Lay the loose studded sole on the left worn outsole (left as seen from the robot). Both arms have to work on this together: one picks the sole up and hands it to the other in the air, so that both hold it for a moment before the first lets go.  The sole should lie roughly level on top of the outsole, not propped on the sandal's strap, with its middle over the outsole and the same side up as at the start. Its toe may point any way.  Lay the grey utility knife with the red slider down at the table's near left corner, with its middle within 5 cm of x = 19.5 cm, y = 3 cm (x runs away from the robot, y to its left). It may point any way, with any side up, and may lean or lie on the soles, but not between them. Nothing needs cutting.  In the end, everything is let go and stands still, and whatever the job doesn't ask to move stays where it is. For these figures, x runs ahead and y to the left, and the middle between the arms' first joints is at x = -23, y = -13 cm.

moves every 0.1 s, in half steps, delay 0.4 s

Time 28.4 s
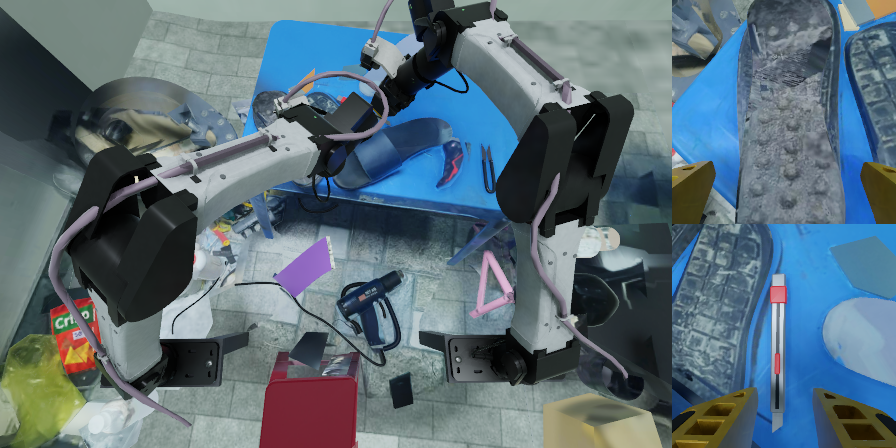C574 R522643359455588519548506587033 L479643333464577553588509546093

R505538488492502497500 L426458465494512498500
R505536488492502497500 L422460465494514498500
R505536488492502497500 L424462463494516496500
R505536488492502497500 L422468461492518497500
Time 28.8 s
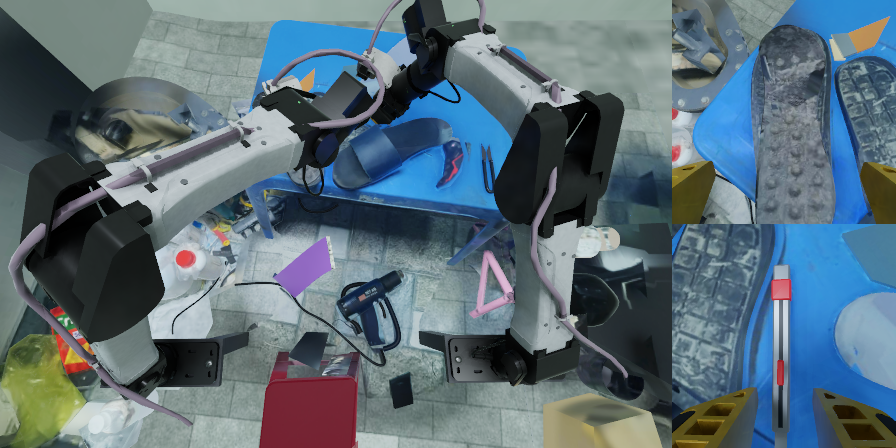C574 R521647358455587519549507587033 L476633332467576556589506545093

R505536488492502497500 L446480469492516497500
R505536488494502498500 L446484469492516497500
R505532486492502497500 L440488466492518497500
R505526484492502497500 L428486461492518497500
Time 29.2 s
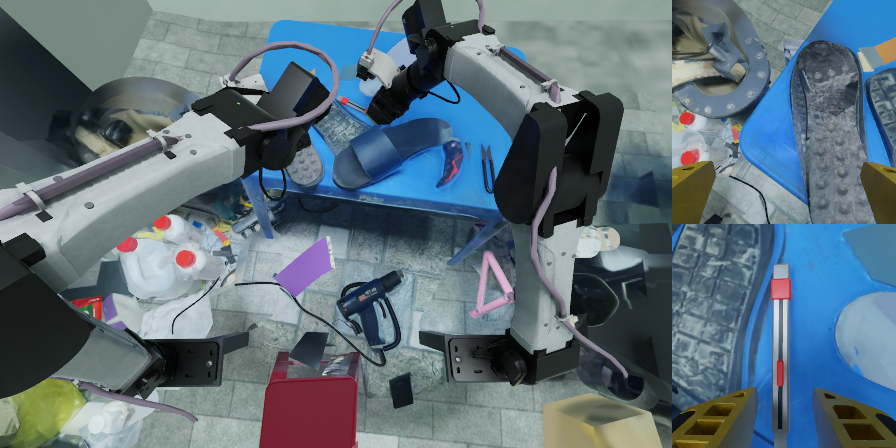C574 R521648358455587519549507587033 L462625327470577556591505541093

R505522486492502497500 L426480463494518496500
R505520488494500496500 L428480463494520496500
R505518488494500496500 L430488464494522498500
R505518488494498496500 L432490462494524498500
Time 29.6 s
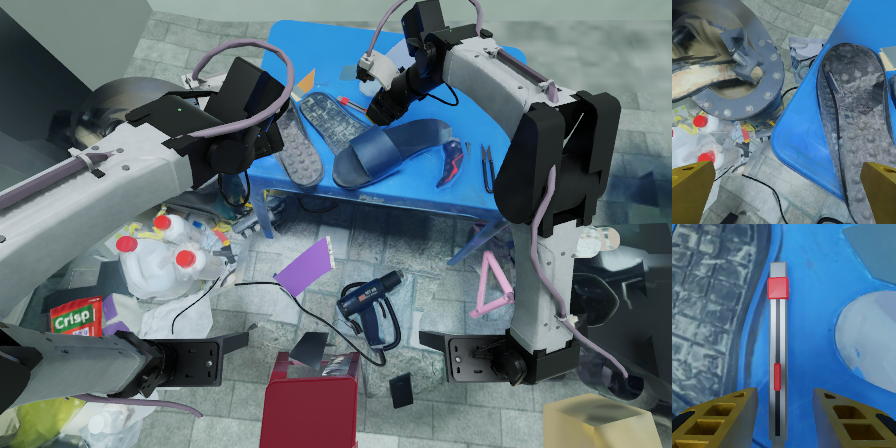C574 R521649359455587519549506587033 L453622324473579555592505538093

R505518490 L432492462492524497500
R504516492 L434492462492524496500
R504516492 L456496469492522496500
R504516492 L466502468492524497500
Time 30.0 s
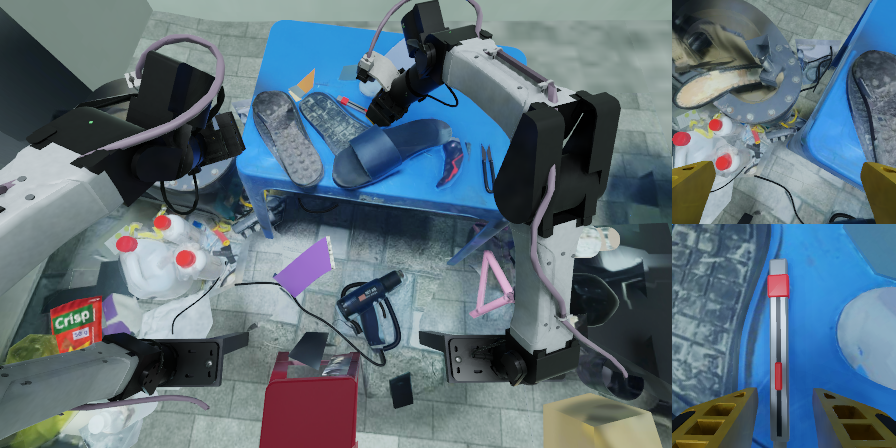C574 R521650358455587519550507586033 L437617319477579556594504534093

R504516492 L472508468492522497500
R504516492 L470508468492520497500
R504516492 L478506471492518496500
R504516492 L486508475494518496500
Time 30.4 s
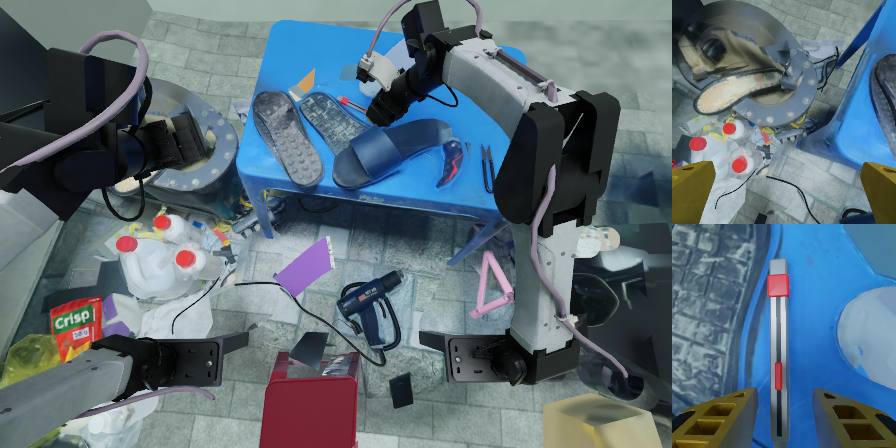C574 R521650358455587519550507586033 L427613317480580557595503530093

R504516492 L491510477494516496500
R504516492 L497512480496514496500
R504516492 L497512480496512496500
R504516492 L495512480496512496500
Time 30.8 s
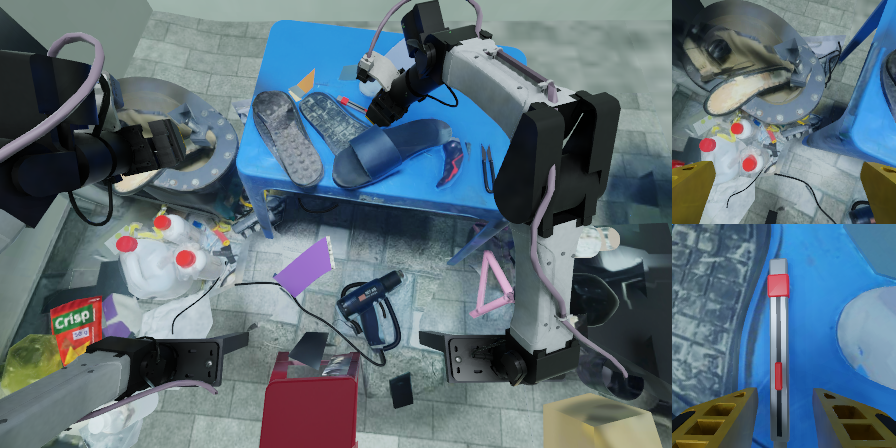C574 R521650358455587519550507586033 L420611314483581556597503525093

R504516492 L493510480496512496500
R504516492 L493510480494512496500
R504516492 L501512480494510496500
R504516492 L507510484496510496500
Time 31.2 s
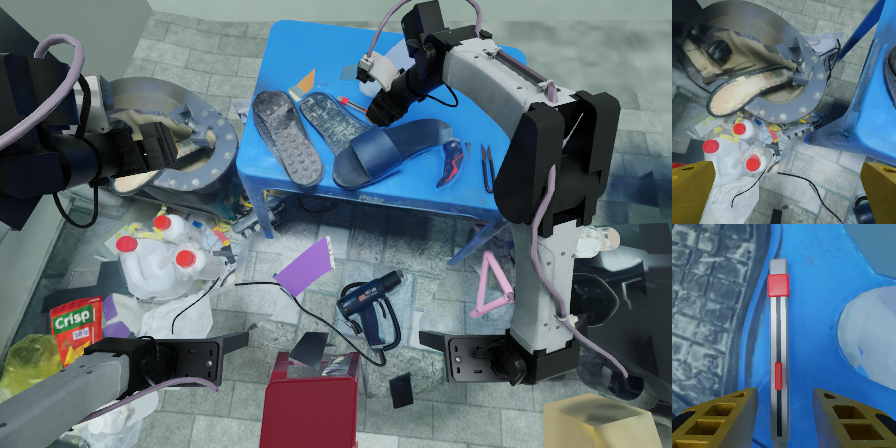C574 R521650358455587519550507586033 L418611313484581556597503523093

R504516492 L509508487498508494500
R504516492 L509508489498508494500
R504516492 L509508489500508496500
R504516492 L509508489500508496500
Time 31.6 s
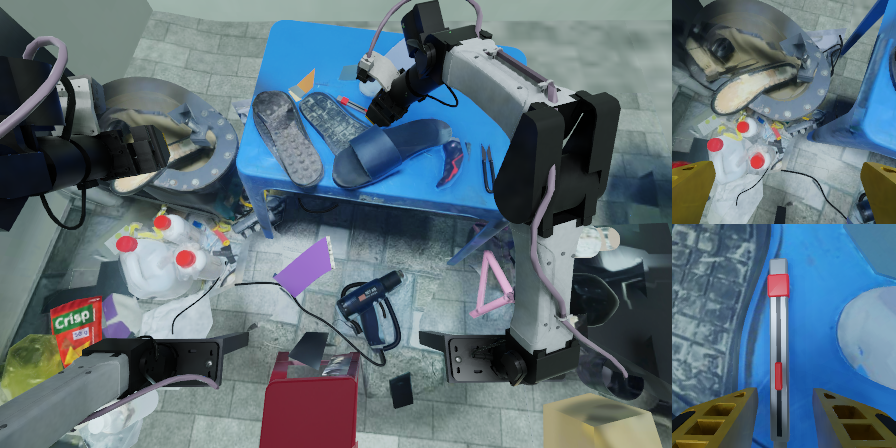C574 R521650358455587519550507586033 L416611312485582555598503521093

R504516492 L507508488498506496500
R504516492 L504506494
R504516492 L502506498
R504516492 L502506498
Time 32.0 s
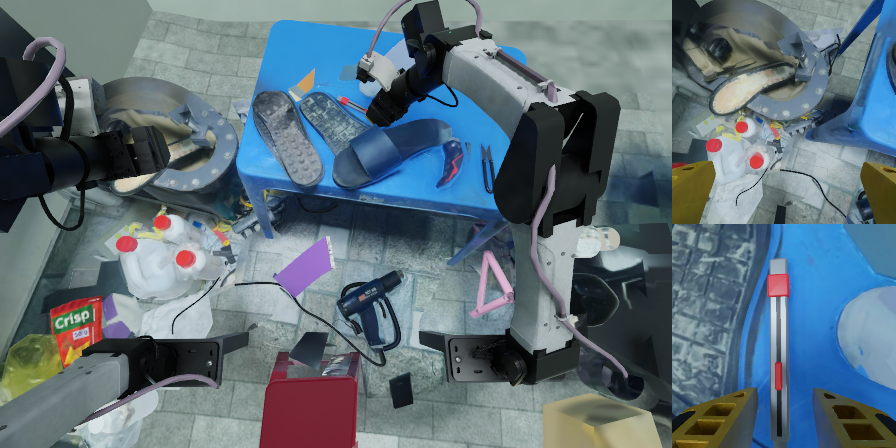C574 R521650358455587519550507586033 L416611312487582555598503520093

R504516492
R504516492
R504516492
R504516492
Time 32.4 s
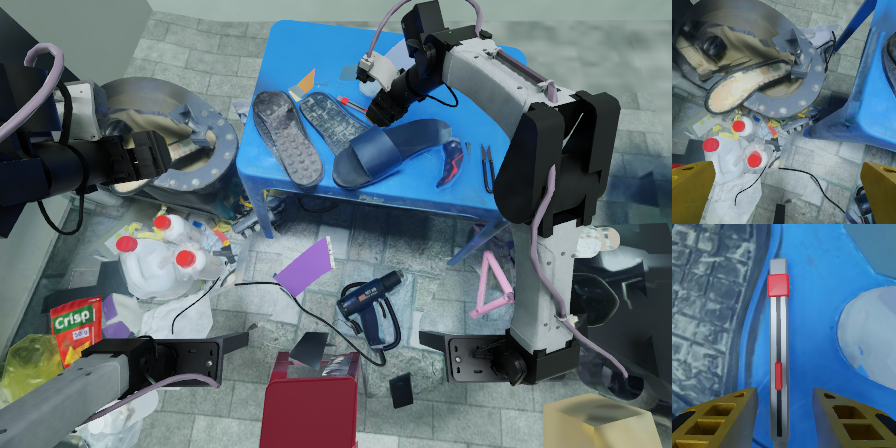C574 R521650358455587519550507586033 L417612311489583555598501518093

R500508498496500498493
R494502502496500498493
R483496509
R475492516
R471488520506498500500
R465490520508498503500
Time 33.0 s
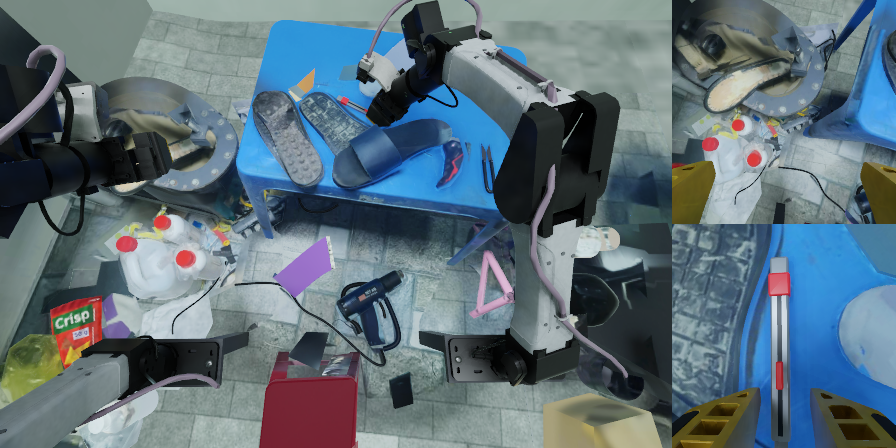C574 R521650358455588517550509586027 L417612310489583555598501517093

R461490516508498503500
R459490515508498503500
R463492514506498504500
R473496514506500502500
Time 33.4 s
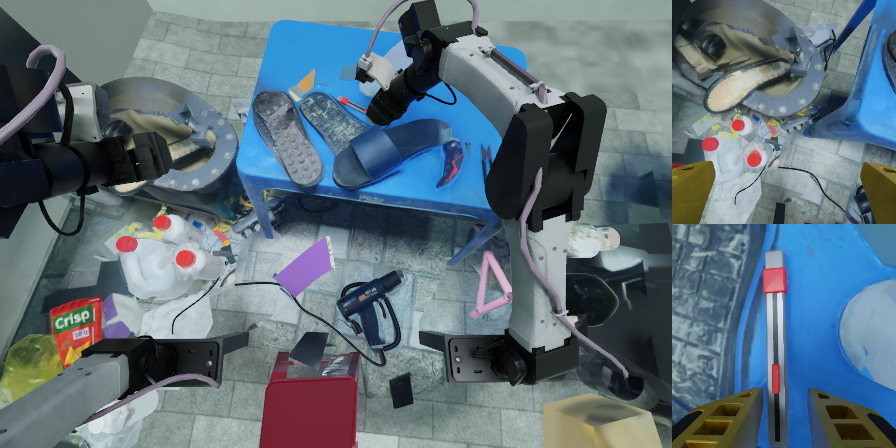C574 R521651359456589515551510585027 L417612310489583555598501517093

R481504513
R483502511
R485504511
R487502509
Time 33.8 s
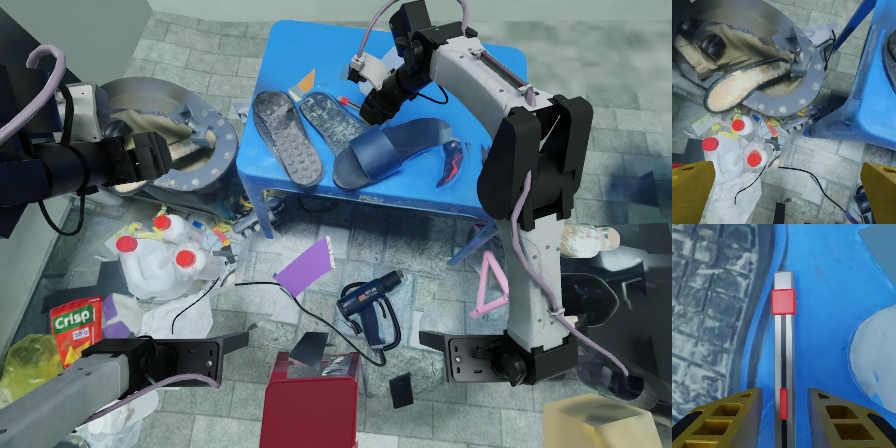C574 R517652359456588516550510586027 L417612310489583555598501517093

R487502509
R487502509
R487502509
R487502509
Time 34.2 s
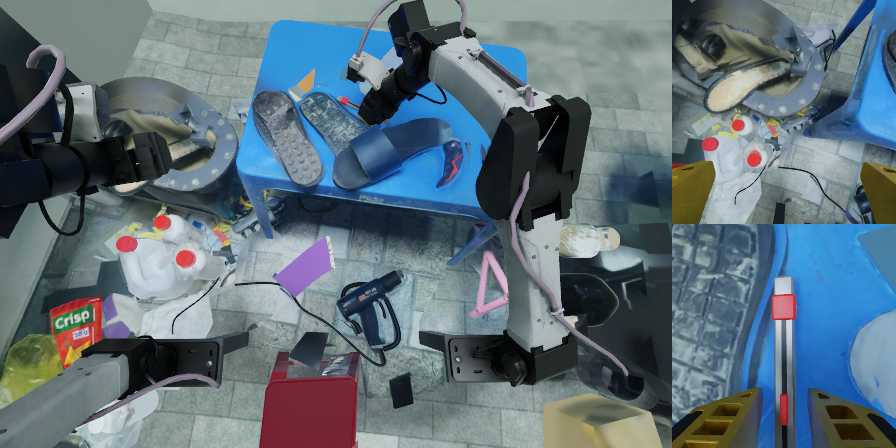C574 R516652360456588516550509586027 L417612310489583555598501517093

R487502509
R487502509
R487502509504500502474
R487504509504500502474
R488502507504500502488
R488502507504500502488
R488502507504500500488
R487492509
R487482513
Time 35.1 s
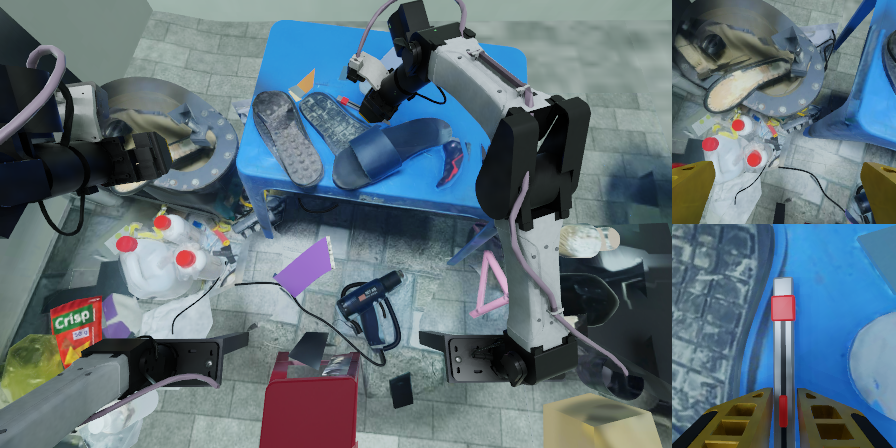C574 R516652360455588516550509586014 L417612310489583555598501517093

R485452517506500502490
R485420519508500503490
R471398508510506505490
R455380507518512505490
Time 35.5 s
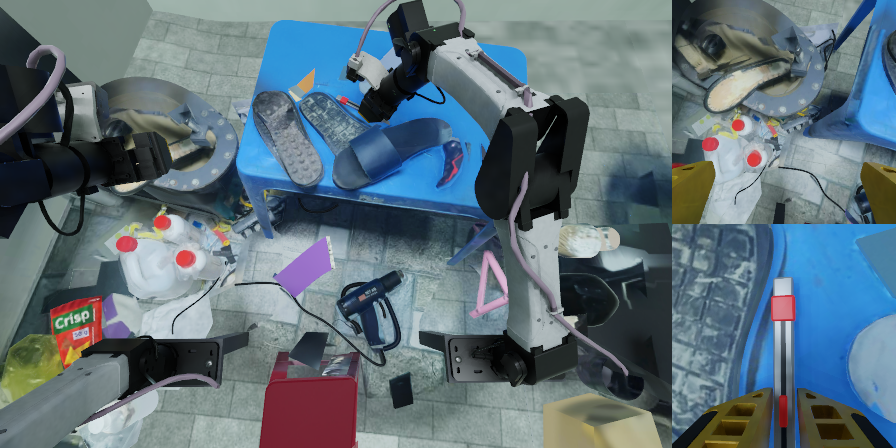C574 R516652360456588516550509586014 L417612310489583555598501517093

R438384492518518505490
R421378479518520507490
R417378475517518511490
R406386468517518515490
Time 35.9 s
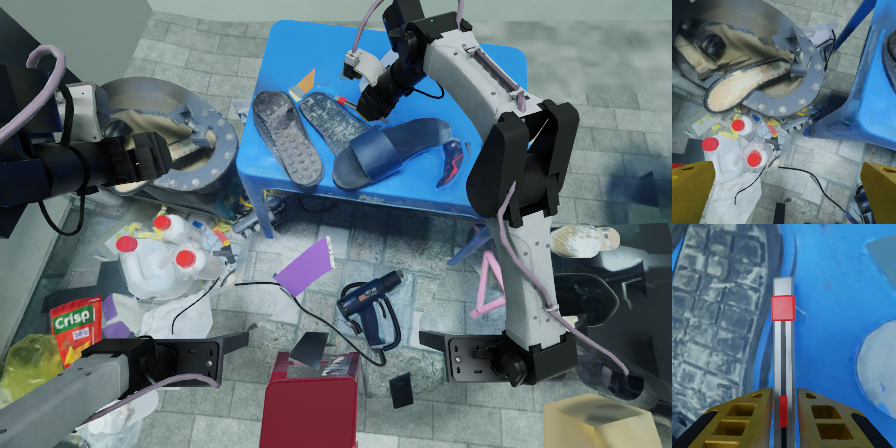C574 R514650359457590512551513585014 L417612310489583555598501517093

R402398466517518515490
R406408470515524513490
R419412479517528511490
R427412487519532513490
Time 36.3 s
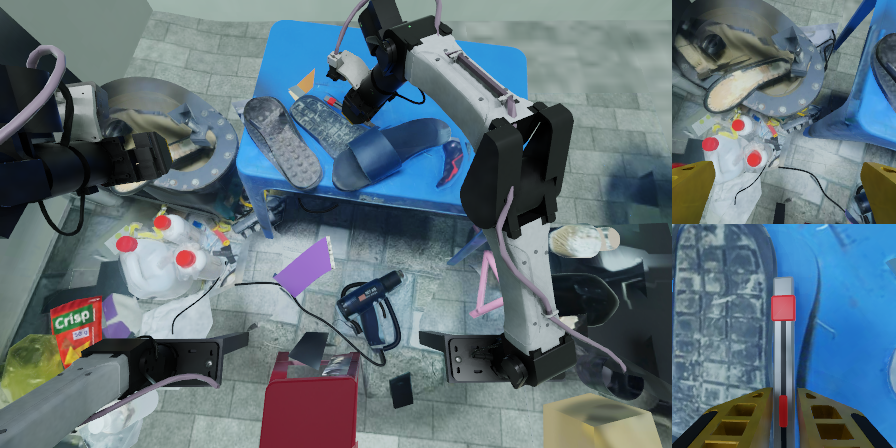C574 R504647354462591518560510579014 L417612310489583555598501517093

R436408492519532513490
R432404492519532513490
R427406489519530513490
R425408489521526515490
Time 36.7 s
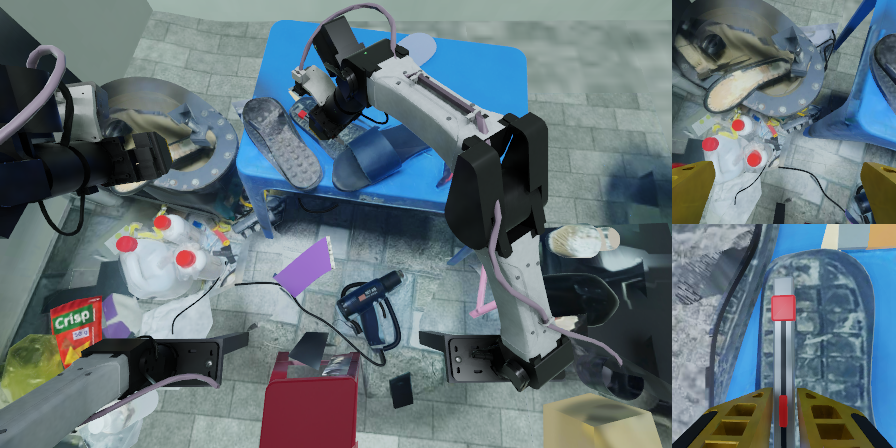C574 R488648345463591520566510575014 L417612310489583555598501517093

R411412484519526517490
R397418475517524519490
R391424473517524519490
R426436491515520515490
